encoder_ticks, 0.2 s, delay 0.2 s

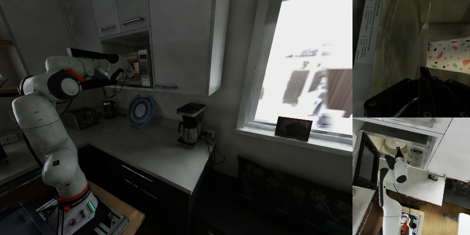R joints -25 -3 41 -97 38 166 54, 715 205 626, 87 41 -29, 28 8 96, 1. Camera -152 -676 648, 82 44 -36, 46 -89 -2
1765,2018,2513,944,2475,3934,2665,1

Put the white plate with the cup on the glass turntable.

1758,2068,2512,1003,2312,3841,2810,0
